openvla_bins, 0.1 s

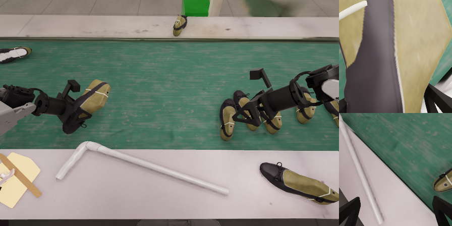R 228 -2 525, -59 30 75, 67 -33 66, 89. L -334 -6 655, 44 14 89, 71 55 -44, 66. Base. Head 0 57. Camera 674, 1 -55 -84

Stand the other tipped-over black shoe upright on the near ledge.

119 122 129 125 128 132 255 137 126 129 127 129 116 71 128 128 128 128 128
